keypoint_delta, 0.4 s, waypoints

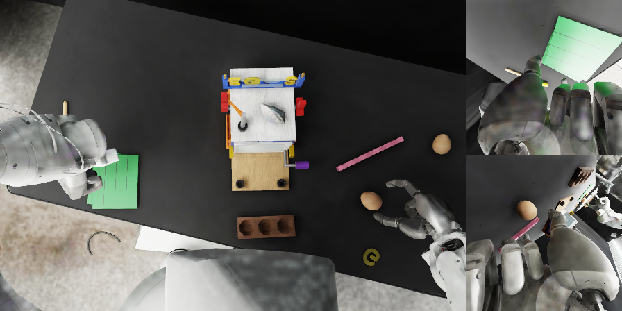R 375 947 24, -59 79 17, -46 -16 -87, 72, tips -57 -55 200, -55 -142 201, -24 -78 96, -5 -82 91, 16 -87 80. L -339 937 115, 27 94 20, -47 31 -83, 70, tips -54 56 200, -53 138 200, -25 77 99, -5 79 94, 14 83 85. Camera 1012, 0 99 15, 100 0 0

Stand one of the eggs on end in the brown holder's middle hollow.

R500499500501502504497500496t501499500i500501500 L401509537423498551493506501t500500500i500499500
